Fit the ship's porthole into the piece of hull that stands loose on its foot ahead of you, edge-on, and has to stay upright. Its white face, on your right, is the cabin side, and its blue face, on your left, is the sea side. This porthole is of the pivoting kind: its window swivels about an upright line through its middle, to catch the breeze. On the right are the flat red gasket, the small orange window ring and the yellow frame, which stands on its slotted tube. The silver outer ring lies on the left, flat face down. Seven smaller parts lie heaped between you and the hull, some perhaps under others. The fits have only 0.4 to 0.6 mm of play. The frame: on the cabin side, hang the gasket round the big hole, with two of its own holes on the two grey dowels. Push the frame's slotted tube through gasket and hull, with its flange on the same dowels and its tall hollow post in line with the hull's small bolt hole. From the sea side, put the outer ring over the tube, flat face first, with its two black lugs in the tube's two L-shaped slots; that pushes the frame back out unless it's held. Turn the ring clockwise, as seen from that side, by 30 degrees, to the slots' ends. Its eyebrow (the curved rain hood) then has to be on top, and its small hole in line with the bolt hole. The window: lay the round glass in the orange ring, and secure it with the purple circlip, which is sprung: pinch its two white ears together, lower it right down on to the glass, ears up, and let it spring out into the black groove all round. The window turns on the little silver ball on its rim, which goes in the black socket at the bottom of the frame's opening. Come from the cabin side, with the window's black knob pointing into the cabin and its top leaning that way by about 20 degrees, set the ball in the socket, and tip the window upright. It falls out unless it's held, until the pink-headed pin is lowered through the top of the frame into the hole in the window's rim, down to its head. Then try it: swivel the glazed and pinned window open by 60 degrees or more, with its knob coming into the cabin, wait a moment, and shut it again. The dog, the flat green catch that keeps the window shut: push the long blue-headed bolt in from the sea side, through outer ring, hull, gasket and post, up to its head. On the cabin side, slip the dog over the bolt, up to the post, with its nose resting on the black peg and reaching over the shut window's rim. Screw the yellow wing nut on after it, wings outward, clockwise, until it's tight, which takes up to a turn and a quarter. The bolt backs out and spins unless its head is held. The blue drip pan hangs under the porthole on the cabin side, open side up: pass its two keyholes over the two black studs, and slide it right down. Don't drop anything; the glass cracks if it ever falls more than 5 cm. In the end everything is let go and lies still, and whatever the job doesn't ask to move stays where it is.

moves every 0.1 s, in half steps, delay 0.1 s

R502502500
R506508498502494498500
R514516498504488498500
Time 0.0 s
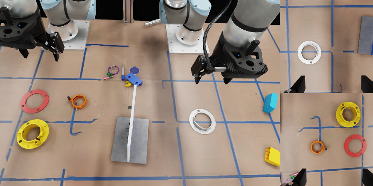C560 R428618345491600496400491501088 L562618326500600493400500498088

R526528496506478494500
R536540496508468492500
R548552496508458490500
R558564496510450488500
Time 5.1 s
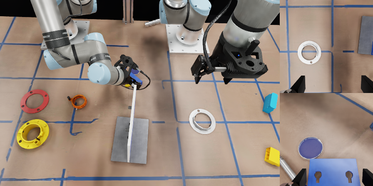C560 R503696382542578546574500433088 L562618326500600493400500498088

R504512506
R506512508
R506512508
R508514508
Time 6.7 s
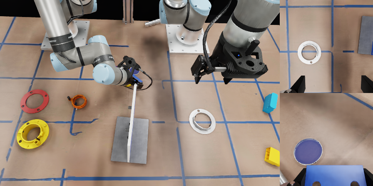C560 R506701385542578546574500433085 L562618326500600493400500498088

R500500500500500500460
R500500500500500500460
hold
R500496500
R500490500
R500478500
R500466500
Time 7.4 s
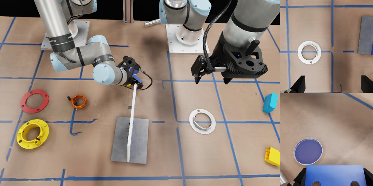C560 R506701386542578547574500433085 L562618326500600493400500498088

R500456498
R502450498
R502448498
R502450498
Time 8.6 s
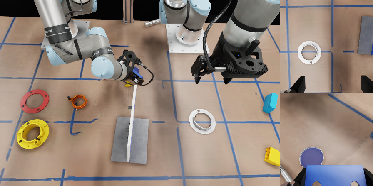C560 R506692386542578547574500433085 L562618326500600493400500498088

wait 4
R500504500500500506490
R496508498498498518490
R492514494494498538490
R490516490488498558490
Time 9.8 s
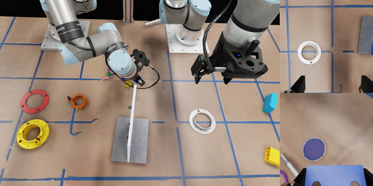C560 R504693382512592538571519432085 L562618326500600493400500498088

R506464448452508566490
R508466458460506550490
R508474470472504532490
R506484482484504518490
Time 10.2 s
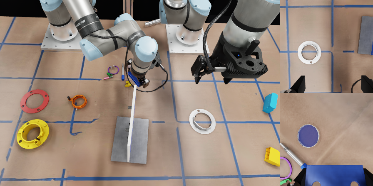C560 R505689377487597520563524426085 L562618326500600493400500498088

R504492492492502510490
R502498498496502506490
hold
hold
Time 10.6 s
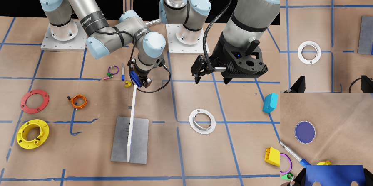C560 R505688375484597517562523425085 L562618326500600493400500498088

hold
hold
R496504498500500504490
R490512488494504512490
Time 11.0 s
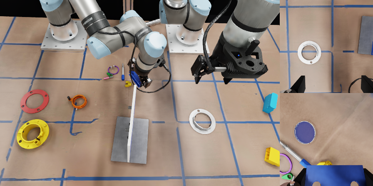C560 R505688376483597517561524425085 L562618326500600493400500498088

R482522474486510528490
R474530456476514544490
R468536440464520558490
R468536424452520566490
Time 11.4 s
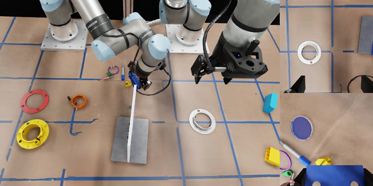C560 R503691372471595512554526420085 L562618326500600493400500498088

R476532412440520570490
R488524406430516568490
R502514406426512564490
R514506412428506554490
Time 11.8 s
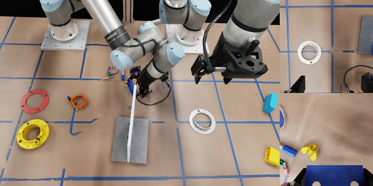C560 R500695362445583492541519411085 L562618326500600493400500498088

R522500424436502544490
R522498442450500530490
R518498462466498520490
R510498478480498510490
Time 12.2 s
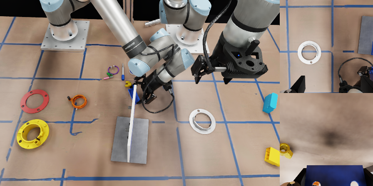C560 R502695353431568474538503407085 L562618326500600493400500498088

R506500490490498506490
R502500494
hold
hold
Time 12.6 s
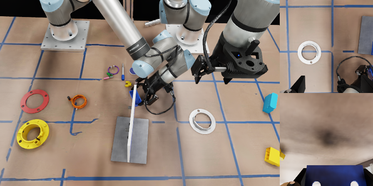C560 R503695352430565470539500408085 L562618326500600493400500498088

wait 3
R500502500
R500504500
R500514502
R500524502
R500532500
R498538500
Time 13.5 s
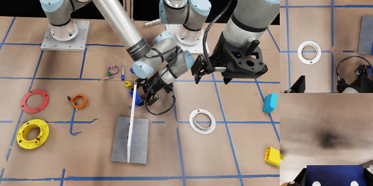C560 R503697352430565470539500408085 L562618326500600493400500498088

R498536502
R498532502
R498526502
R498522502
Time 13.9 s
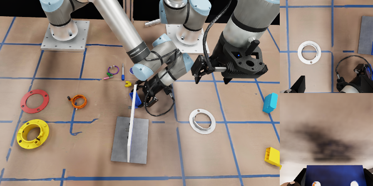C560 R503701352430565470539500408085 L562618326500600493400500498088

R498516500
R498510500
R498506500500502500514
hold
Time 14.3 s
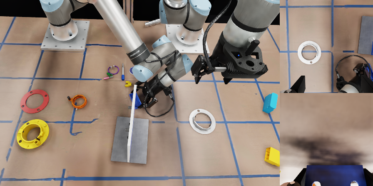C560 R503702352430565470539500408085 L562618326500600493400500498088

hold
hold
hold
hold
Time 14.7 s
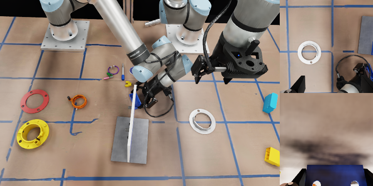C560 R503703352429565471538500407088 L562618326500600493400500498088

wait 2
R508490504
R514480506
R522472510
R526464512
R530460512
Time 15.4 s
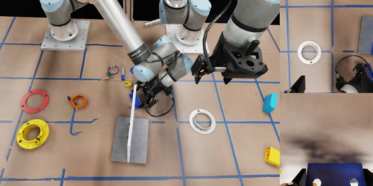C560 R504701353429564471538500407088 L562618326500600493400500498088

R524466510
R524466510
R526464510
R528462510
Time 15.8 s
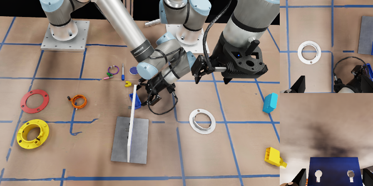C560 R507697354429564471538500407088 L562618326500600493400500498088

R530458512
R530458512
R524464510
R518474506
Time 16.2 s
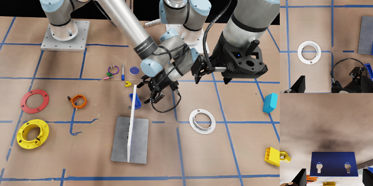C560 R510693355429564471538500407088 L562618326500600493400500498088

R510482504
R506488502
R504492502
R504494502
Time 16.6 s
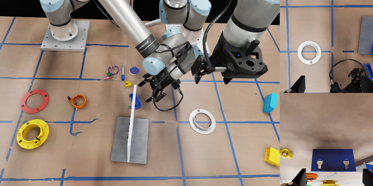C560 R511691355429564471538500407088 L562618326500600493400500498088

R502496500
R502496500
hold
hold
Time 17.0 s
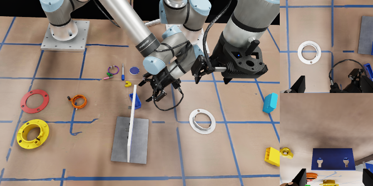C560 R512691356429565471538500407088 L562618326500600493400500498088

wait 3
R484494500504500500500
R444470500510504504500
R380436506522510510500
R306396522538518516500
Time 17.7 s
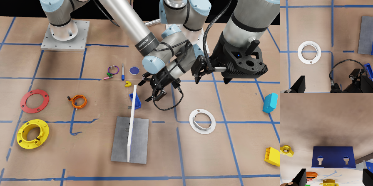C560 R508688355429565473537502407088 L562618326500600493400500498088

R234360548554526520500
R274382546546524516500
R234362582556530516500
R302398570542522512500
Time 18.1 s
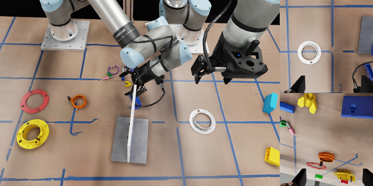C560 R481673360422563492527522406088 L562618326500600493400500498088

R260378614554528510500
R318408594542522508500
R274386646554530506500
R330414618542524504500
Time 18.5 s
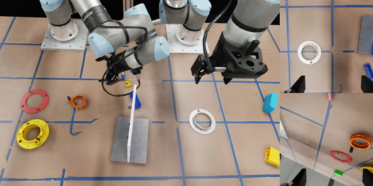C560 R455660371420559512517541410088 L562618326500600493400500498088

R296396672554532502500
R348422638542526500500
R326408690554532498500
R372432650542526498500
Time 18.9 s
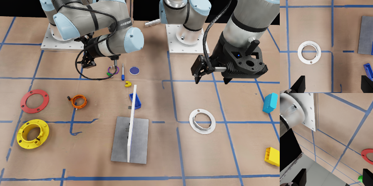C560 R433648388422554533506558419088 L562618326500600493400500498088

R362424692550532494500
R370424720554536490500
R398440682544528492500
R412444690544530490500
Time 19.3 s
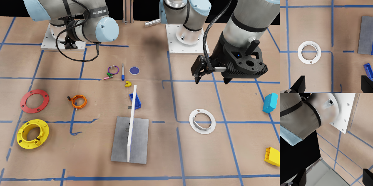C560 R417639411429547553498574432088 L562618326500600493400500498088

R432454672538528490500
R450466642532522492500
R468476602522516494500
R482488562514510496500
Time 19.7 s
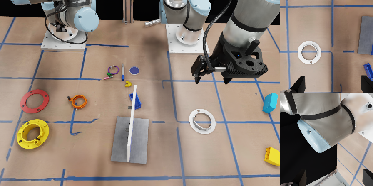C560 R409633430437541566495583444088 L562618326500600493400500498088

R492494534508506498500
R496498516
R498500508
R498500504
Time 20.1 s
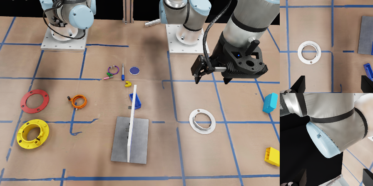C560 R408633434439539569494584447088 L562618326500600493400500498088

hold
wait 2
R504506498500502498500
R518518492498504494500
R538540482496512486500
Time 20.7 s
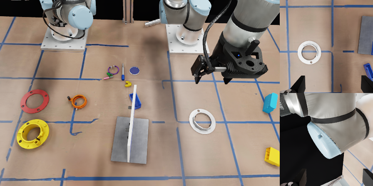C560 R408633434440539570494585447088 L562618326500600493400500498088

R566568466492518476500
R594596448490526466500
R622624428486532456500
R650646406482536446500
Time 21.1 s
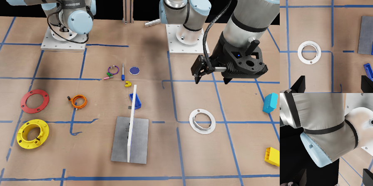C560 R416642430450547573498584445088 L562618326500600493400500498088

R674664384478540436500
R640630402480530448500
R654638384478532440500
R670642364474532434500
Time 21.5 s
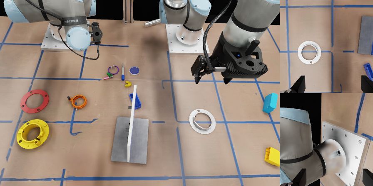C560 R435659419474561575509578438088 L562618326500600493400500498088

R638614386478524446500
R658622364472526436500
R672624344468524430500
R638598370472520442500
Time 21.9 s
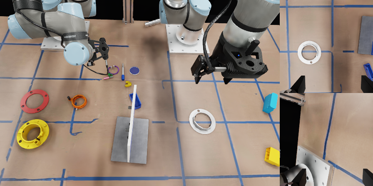C560 R453675404500572569520568429088 L562618326500600493400500498088

R652600350468520434500
R660594336464518428500
R670592318458518420500
R636570352464512436500
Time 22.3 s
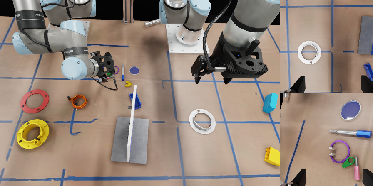C560 R472687386527577558530550419088 L562618326500600493400500498088

R632560352462512436500
R624548356462510436500
R620538356460508436500
R612530364458506436500
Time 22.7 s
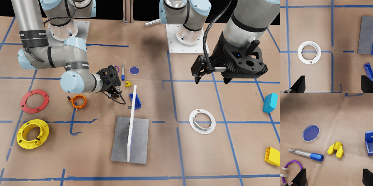C560 R488694368551574544537528411088 L562618326500600493400500498088

R596520380462506442500
R578512404466504452500
R556506430476502466500
R536502454484502478500
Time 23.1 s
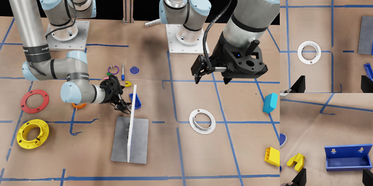C560 R499697355568566532539505408088 L562618326500600493400500498088

R520502472490500488500
R510500484494500494500
R506500492
R502500494
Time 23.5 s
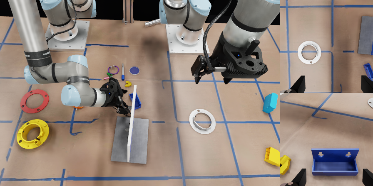C560 R501697352571564529538500408088 L562618326500600493400500498088

R502500496
hold
hold
hold
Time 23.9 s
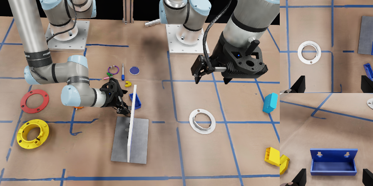C560 R501697351571564529538499408088 L562618326500600493400500498088

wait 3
R502502502
hold
R504504504
R508504504502500498500
R510506504
R512506506
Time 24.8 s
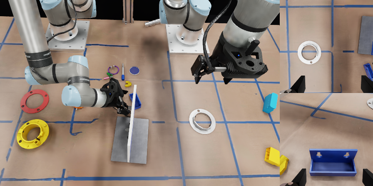C560 R502697351571564529539499408088 L562618326500600493400500498088

R512506506
R512506504
R512506504
R512508504
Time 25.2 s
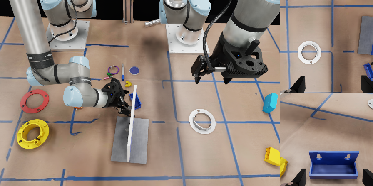C560 R504698352572563530539499408088 L562618326500600493400500498088

R512508504
R510510506
R510510506
R510510506
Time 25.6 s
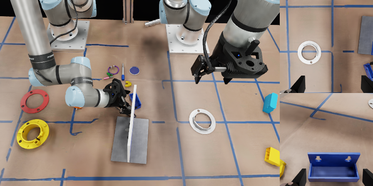C560 R505699352572563530539499408088 L562618326500600493400500498088

R512510506
R512512506
R514512506
R514514508
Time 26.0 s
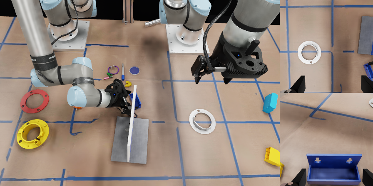C560 R506700353572563530539499408088 L562618326500600493400500498088

R516514508
R516514508
R512512508
R508508506
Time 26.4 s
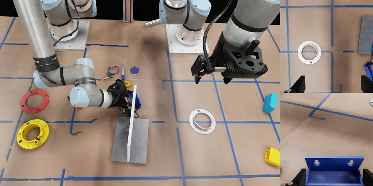C560 R508702354572563530539499408088 L562618326500600493400500498088

R504504504502502500460
R502502502502502500460
R500502502502502500460
hold
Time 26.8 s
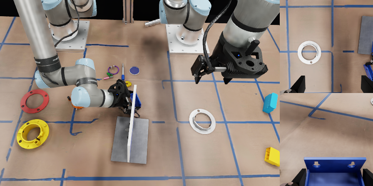C560 R509702354572563529538500408084 L562618326500600493400500498088

R500500502500500500460
R498500502500500500460
R498500500500500500460
hold
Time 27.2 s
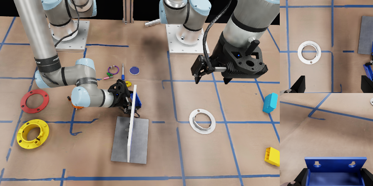C560 R509702354572563529538500407084 L562618326500600493400500498088

R498496500
R498490500
R498480500
R498468500
R500456498
R500450496
R500448496
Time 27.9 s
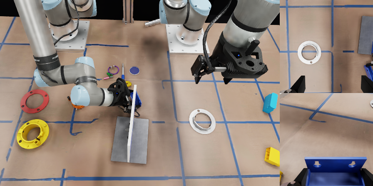C560 R509699355572563530538500407084 L562618326500600493400500498088

R500448496
R500460496
R500470496
R500480496
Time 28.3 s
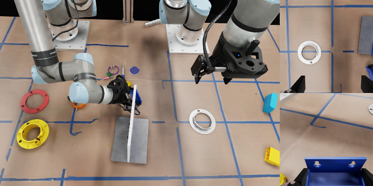C560 R509694355572563530538501407084 L562618326500600493400500498088

R500488496
R500490496
R500492496
R500494496
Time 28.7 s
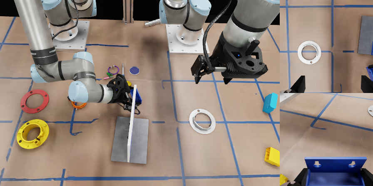C560 R509693355572563530538500407084 L562618326500600493400500498088

R500496496
hold
hold
hold
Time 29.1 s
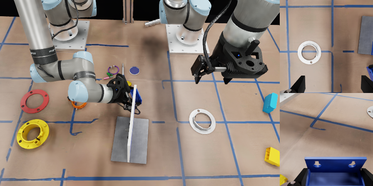C560 R509692354572563529538500407084 L562618326500600493400500498088

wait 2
R462480466498516502490
R386440408492546506490
R346420382490562508490
R362430398492554506490
R400450430494538504490
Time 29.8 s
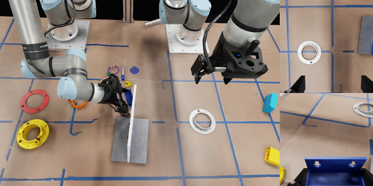C560 R497686344574565515521497402084 L562618326500600493400500498088

R442472462496522502490
R470486482498512502490
R486494492
R494498498
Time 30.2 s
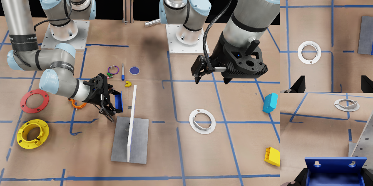C560 R490682339575566507512496401084 L562618326500600493400500498088

hold
hold
hold
hold
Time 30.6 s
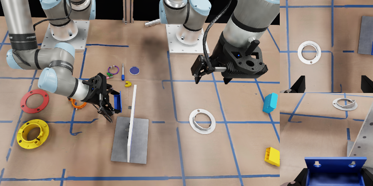C560 R489682339575566506511496401084 L562618326500600493400500498088

R504498480500502498490
R508492424502510498490
R514484356504522496490
R520476298506530494490
R522474276506536492490
